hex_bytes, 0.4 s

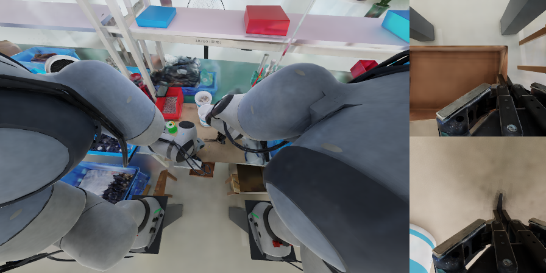R 83 680 351, -29 96 2, -5 0 -100, 8. L -91 730 182, -3 95 -30, -99 0 10, 4. Camera 710, -1 87 48, 100 1 0

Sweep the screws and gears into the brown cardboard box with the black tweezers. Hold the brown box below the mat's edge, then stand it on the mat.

802801802800800800FFC8147FF7EB7FE7F5807FFF
